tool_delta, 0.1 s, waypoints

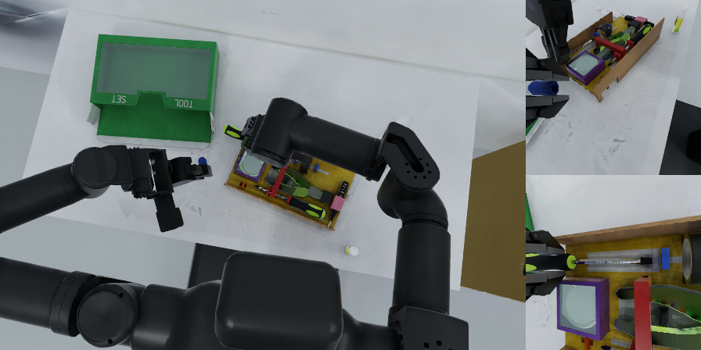R -39 1119 248, -26 95 15, -39 4 -92, 23. L -150 1057 150, 51 85 12, -83 53 -19, 20. Camera 1191, 0 99 14, 100 0 0

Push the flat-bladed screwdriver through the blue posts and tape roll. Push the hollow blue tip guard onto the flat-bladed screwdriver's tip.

R505500500500500500478 L500501500499501500480
